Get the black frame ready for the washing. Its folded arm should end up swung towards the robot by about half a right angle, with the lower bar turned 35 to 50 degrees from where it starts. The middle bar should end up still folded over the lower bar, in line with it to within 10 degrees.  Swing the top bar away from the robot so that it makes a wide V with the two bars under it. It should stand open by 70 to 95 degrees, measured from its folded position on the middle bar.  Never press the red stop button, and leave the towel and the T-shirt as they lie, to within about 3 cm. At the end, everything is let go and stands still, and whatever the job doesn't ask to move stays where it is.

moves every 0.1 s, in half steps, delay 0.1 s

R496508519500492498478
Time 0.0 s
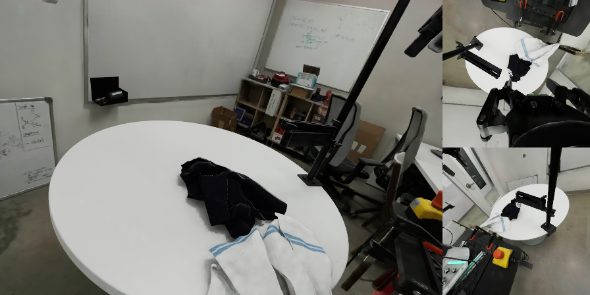C525 R581483348474596509463499407084e680404258

R491518541501484494478
R487530567502472489482
R482538589501466487491
R478540596501464485500
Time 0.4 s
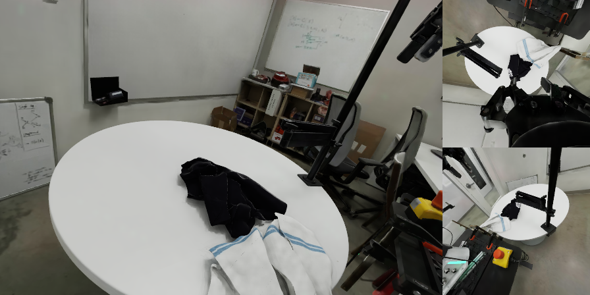C525 R580485352475596508470500405062e678402262

R473542603500462484500
R474544607500462482500
R474546609500462482500
R475548611502462483500
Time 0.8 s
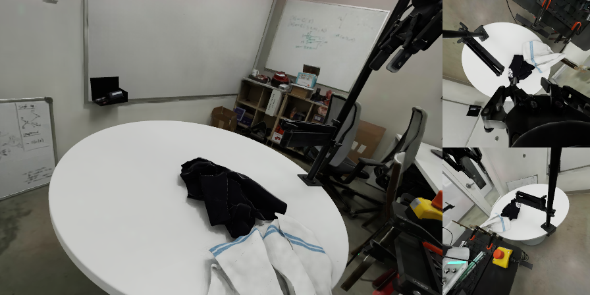C525 R578491363479598504486501401062e667395275

R475552611502462483500
R474552607502462483500
R476538582501472487500
R476542580500474490500
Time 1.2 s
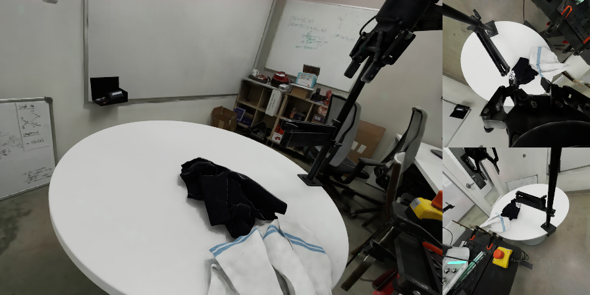C525 R576499376486599502504502400062e653391288

R474546582500472490500
R476554588500468490500
R479542575500476492500
R479552575502476491500
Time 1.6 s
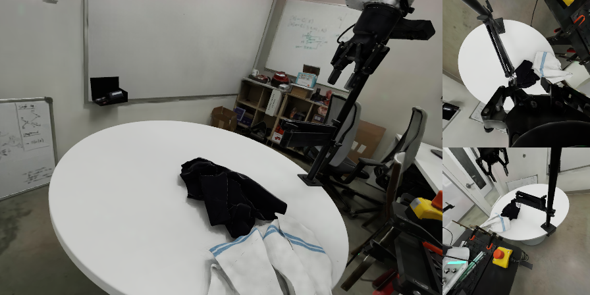C525 R574506387491600500518501402062e639391297

R478558573502476491500
R477566577502472491500
R482552564501478494500
R484562563502480491500
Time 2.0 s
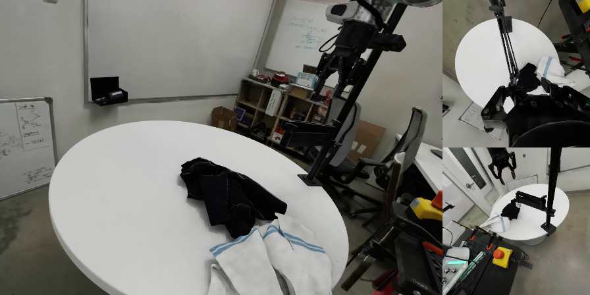C525 R572515394495600499529501404062e626393303

R486568561502478491500
R486576563503478493500
R490560552501482496500
R490560545501488496500
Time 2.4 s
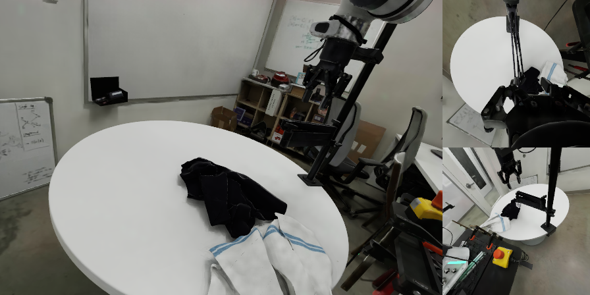C525 R571523399499600500537500407062e616397308

R488556538500492498500
R487552532500492500500
R490540527500494502500
R491536525
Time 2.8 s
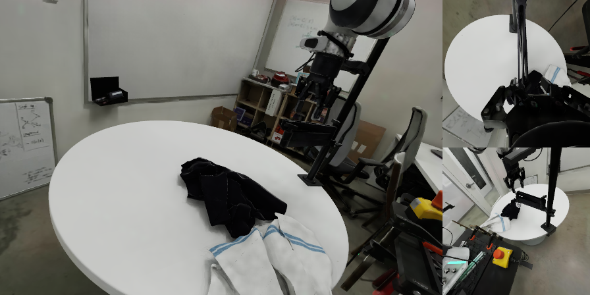C525 R571532403501600499541499409062e609401313

R491528521
R490524519
R490522519
R492516516
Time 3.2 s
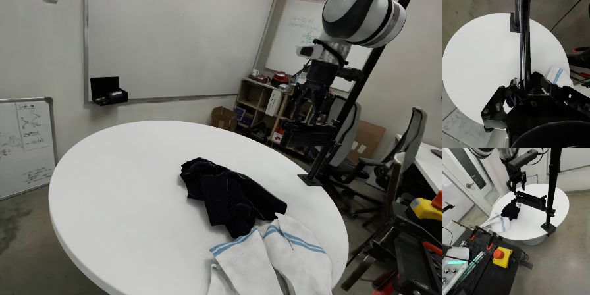C525 R571536403501600499541499409062e606403315

R492516516
R491516514
R491518514
R491514514
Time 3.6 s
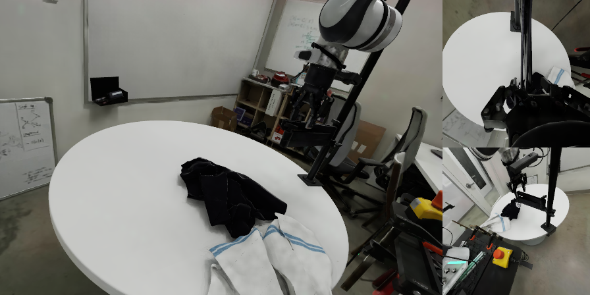C525 R570538404502600499541499409062e605404316

R493510514
R493504514
R491502514
R491500514
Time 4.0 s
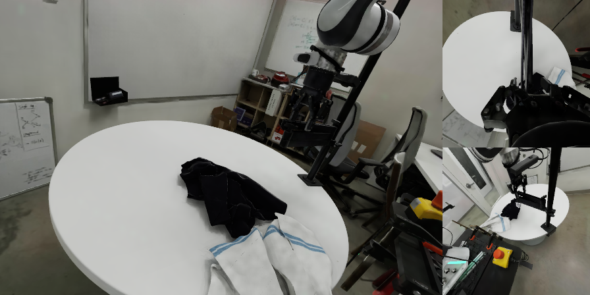C525 R571540404502600499541499409062e604405316

R491500512
R493500512
R493500512
R493500512
R493500512
R495502512
R496502509
R497502505
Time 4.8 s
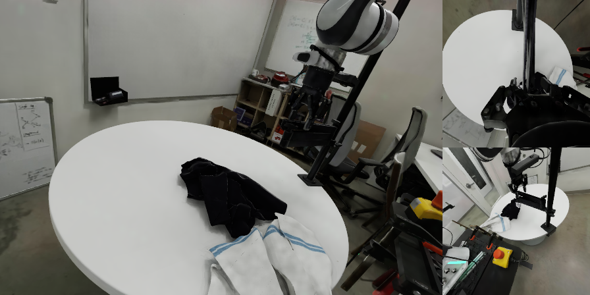C525 R570540405500600500542500409062e604405317

R497502503
hold
hold
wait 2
R499500502500500500460
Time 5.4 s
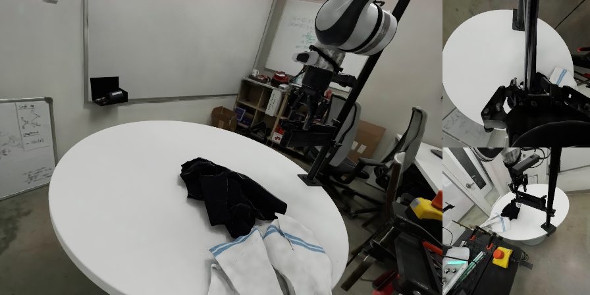C525 R570540405500600500542500409062e604406317

R496498507500500500460
R497500507500500500460
R497500505500500500460
R512504474500496500460
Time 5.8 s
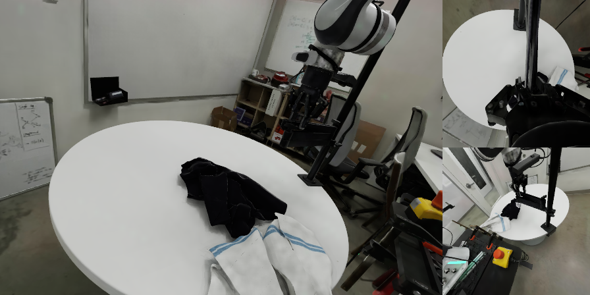C525 R569540406500600500542500409031e604406317

R526506446500492500470
R529506442500492500479
R547508419498486499481
R563510395495480497481
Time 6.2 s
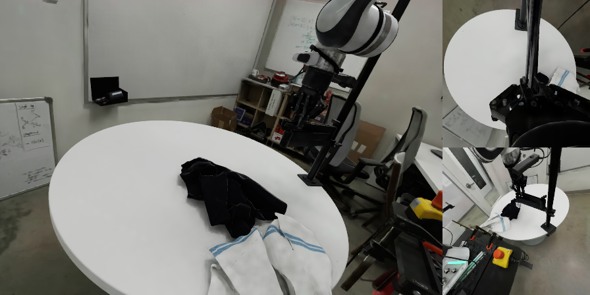C525 R569540406499600503544503410019e605405317

R580512370493474496481
R579512372488476495490
R576512379486482493490
R590512376484476494490
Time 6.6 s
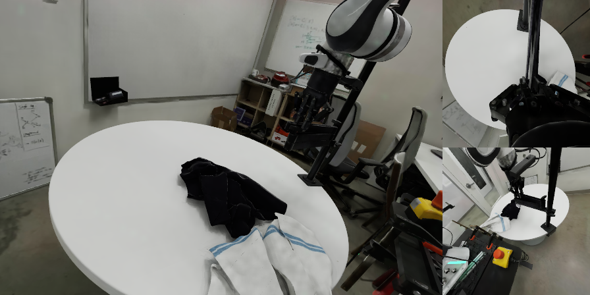C525 R571540402497600507552507415020e608403314

R584510386484480494490
R602510375484470492490
R595510387484476492490
R612510381482468492490
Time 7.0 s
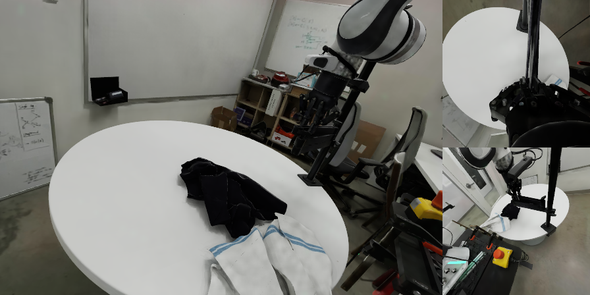C525 R575540397498600507562507422020e612400312

R602510394482476494490
R618510390484468494490
R608510400484476494490
R624510399484470494490
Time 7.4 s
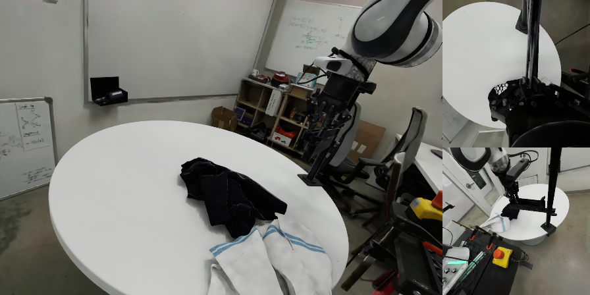C525 R580540392498600507570506429020e615398310

R612510410484478494490
R628510408486470493490
R618510417486478493490
R634510417486470493490
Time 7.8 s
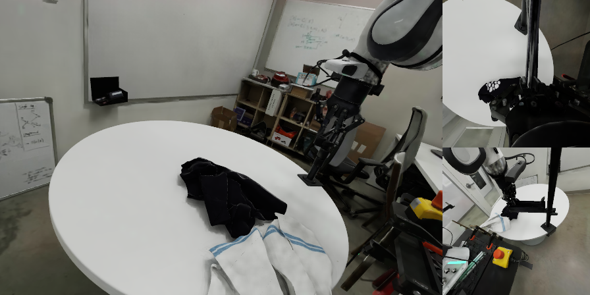C525 R586540387498600506581505441020e621395308

R647510420486464495490
R635510429486472495490
R635510435489474496490
R633510444491476496490
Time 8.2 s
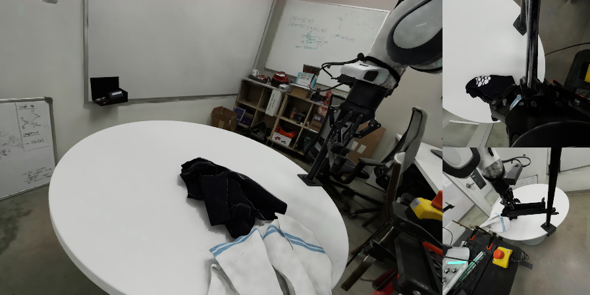C525 R593540383498600504588503453019e626394306

R597506460491484496490
R560502475491492496490
R526500490491500496490
R502496500491500496490
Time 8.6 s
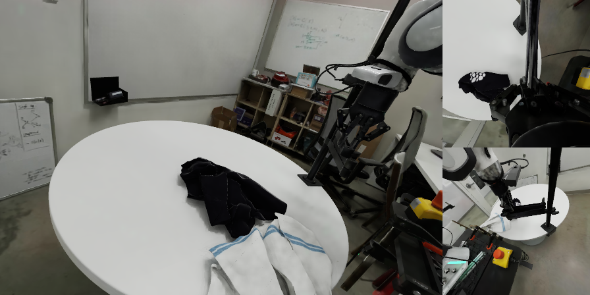C525 R597540381498600504592503461019e628393305

R475496514491510496490
R449496527491518496490
R443496530495516497490
R426496544500528498490
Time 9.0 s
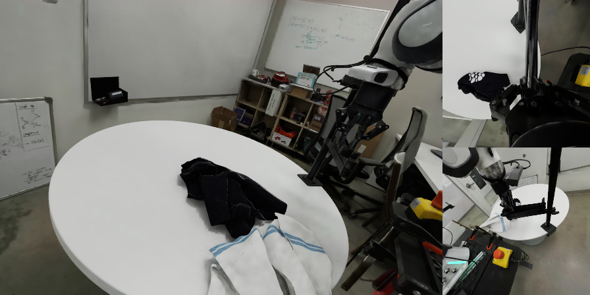C525 R596540381499600498590500456019e626394306

R414496555503540497490
R407496569503550497490
R405496578505554497490
R410496587505556497490
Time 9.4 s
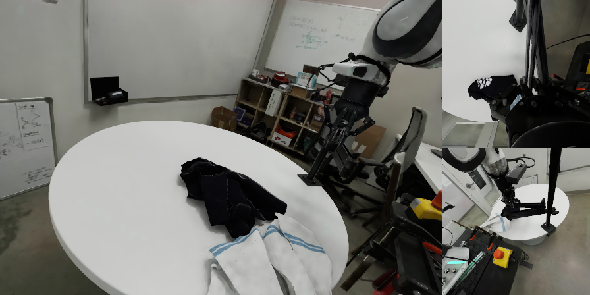C525 R589540385499600497581499442019e621395308

R415496592505556497490
R421496599505556497490
R426496604505556497490
R434496610507556496490
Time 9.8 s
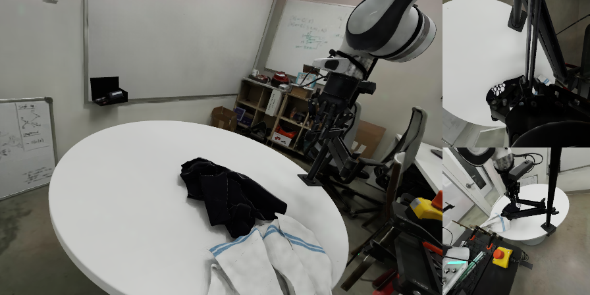C525 R580540393499600497562498422019e613399313

R441496615507558496490
R450496619507558496490
R457496621507558496490
R466498625507558496490
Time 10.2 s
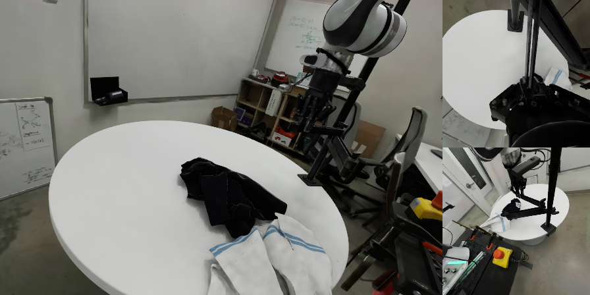C525 R573540404499600496539497408019e606405318

R474498625507558496490
R483498627507558494490
R491498626507556494490
R496498606507542494490
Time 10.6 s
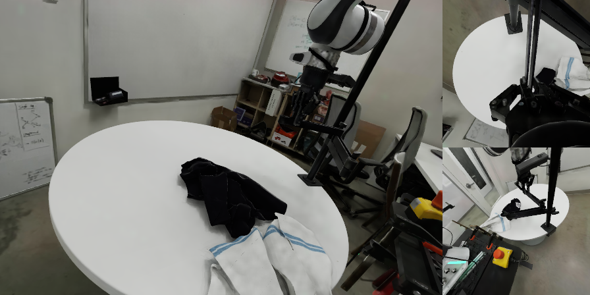C525 R570540416498600496513497401019e602411323

R501498598507538494490
R505498589509534494490
R508498586509532494490
R509498580509528494490
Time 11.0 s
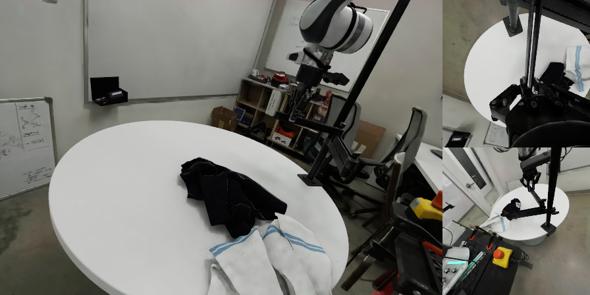C525 R570540424497600496495496400019e599415327

R508498570509522494490
R509498566509518494490
R511498563509516494490
R511498563509518494490
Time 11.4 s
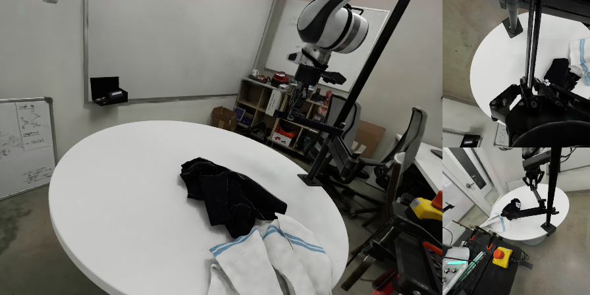C525 R570540428497600496485496401019e598418330

R513498563509518494490
R513498563507518494490
R511498557507514494490
R510498551507510494490
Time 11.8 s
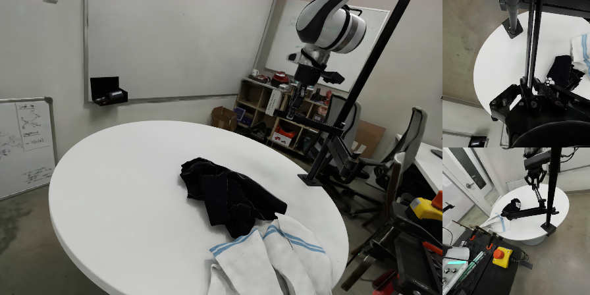C525 R571540431497600496479496402019e598419331

R509498545509506494490
R508498543509504494490
R508498541509504494490
R508498541509504494490
R508498541509504494490
R508498541509504494490
R505500521509502494540
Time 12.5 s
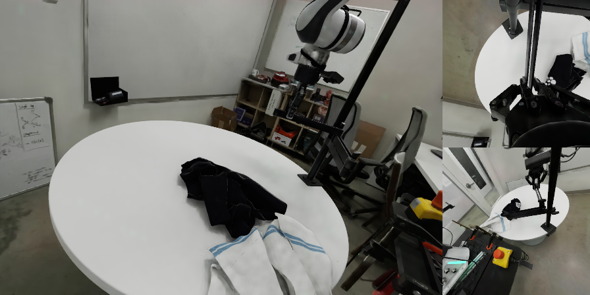C525 R571540432497600496477496403019e598420332

R502500501509500494540
R502498501509500494540
R503496493504500493540
R506478492503500493540
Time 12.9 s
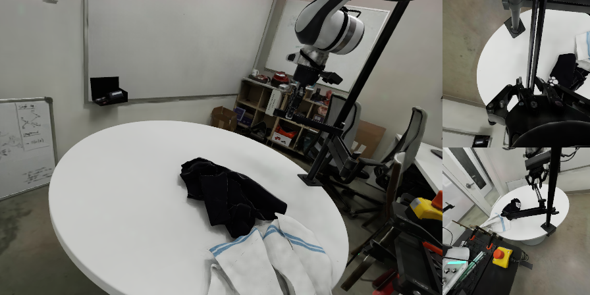C525 R570541433497600499477498403041e597420331

R509464494503502493537
R509430494503502493529
R506398492501502494520
R501376487499504494511
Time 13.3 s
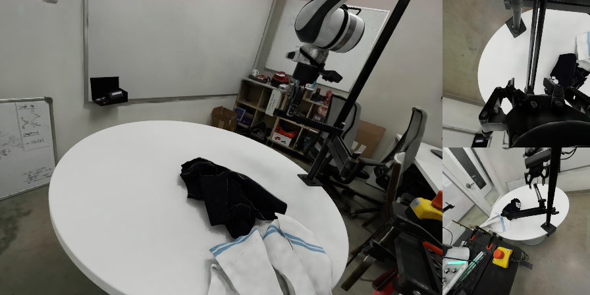C525 R570538434498600500479500402077e598419330

R496366484499504494500
R496384482499506494500
R497408480499506494500
R504444481498508492500
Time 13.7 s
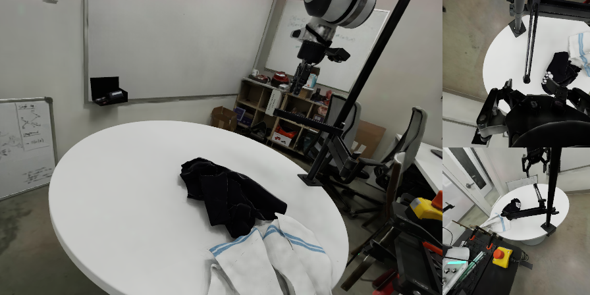C525 R567522435497600501480500402084e601414327

R510470481498508492500
R515484484498508490500
R515488484498506490500
R515488484498506490500
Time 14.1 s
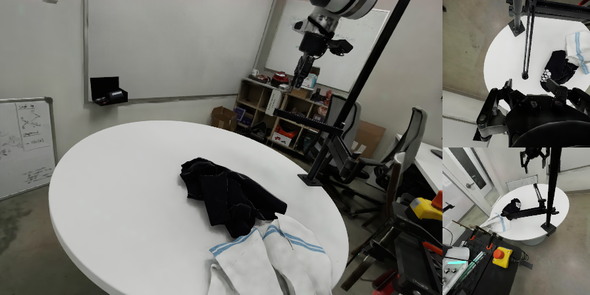C525 R566518434496600501480500402084e602412326

R515488486498506492500
R515488486498506492500
R515488486498506492500
R515488486498506492500
R515488486498506492500
R511488487498506492500
R505488488499504496500
R502492491
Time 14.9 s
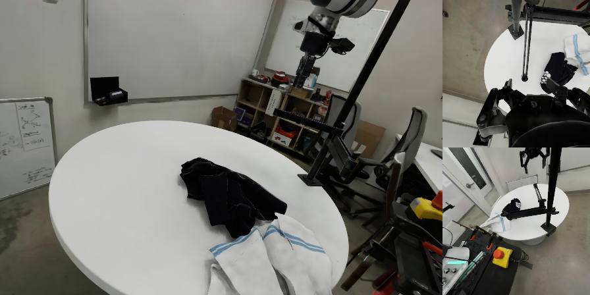C525 R568517433500600500478500402084e601412325

R503494493
R504496493
R504496493
R503496493
R503496493
R503496493
R503496493
R503496493
R503496493
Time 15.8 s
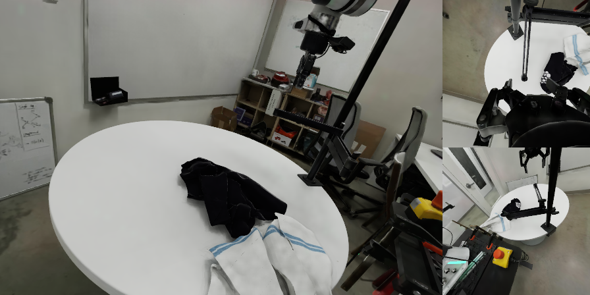C525 R568517433500600500477500403084e601412325

R503498493
R501500496
R501502496
hold
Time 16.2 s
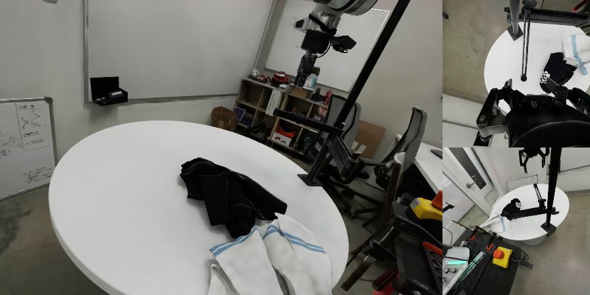C525 R568516432500600500477500403084e602411324

hold
hold
hold
hold
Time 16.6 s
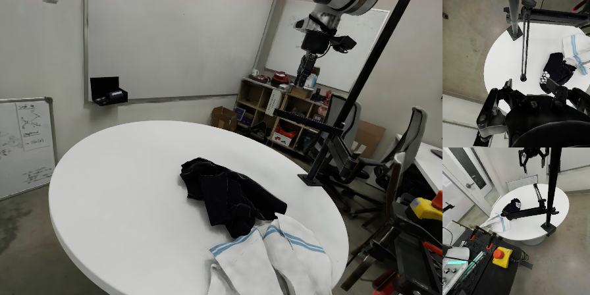C525 R568516432500600500477500403084e602411324

hold
hold
hold
hold
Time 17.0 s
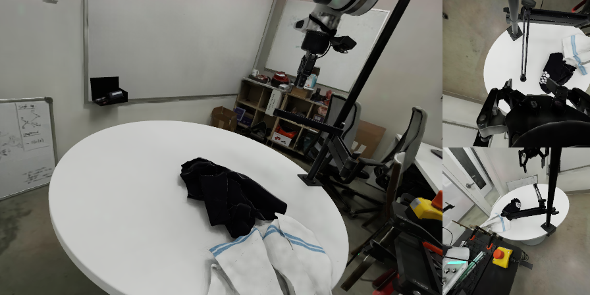C525 R568516432500600500477500403084e602411324

hold
hold
hold
hold
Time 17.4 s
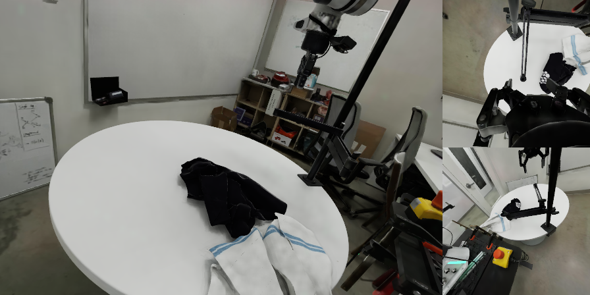C525 R568516432500600500477500403084e602411324

done
